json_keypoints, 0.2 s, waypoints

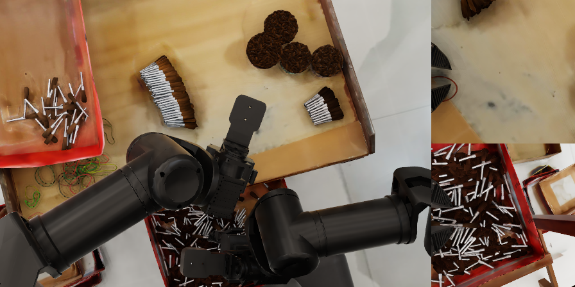R 213 92 -122, 10 33 -94, 95 -31 0, 22. L 383 25 16, 14 -10 -98, -59 -81 -1, 17. Camera 371 64 1062, 4 -2 -100, -26 -97 1
{"right": {"points": [200.9, 53.4, -9.0, 193.0, 98.9, -121.8, 233.0, 86.0, -121.9]}, "left": {"points": [365.8, 36.8, 134.4, 372.3, 10.3, 16.1, 393.8, 40.1, 16.3]}}

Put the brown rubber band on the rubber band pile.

{"right": {"points": [200.8, 53.2, -9.2, 192.4, 98.9, -121.9, 233.3, 85.7, -122.1]}, "left": {"points": [365.0, 36.4, 130.3, 373.1, 12.2, 12.1, 391.3, 37.0, 12.2]}}
